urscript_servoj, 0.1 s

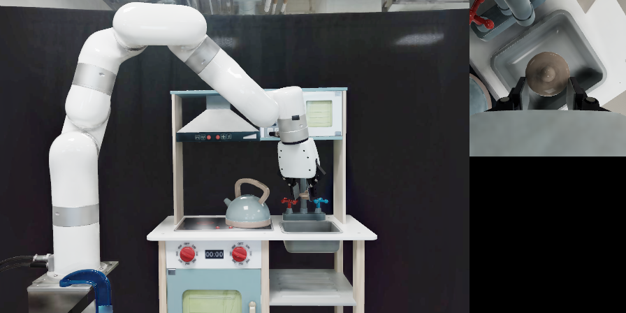R joints 19 16 0 65 18 36 -49, 538 215 95, 18 25 -95, 82 -57 1, 43. Camera 377 -864 248, -3 100 -4, 100 3 -1
servoj([0.3297, 0.2710, 0.0052, 1.1398, 0.3073, 0.6317, -0.8553])
rq_move(132)

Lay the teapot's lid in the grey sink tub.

servoj([0.3285, 0.2744, 0.0060, 1.1409, 0.3076, 0.6311, -0.8591])
rq_move(153)
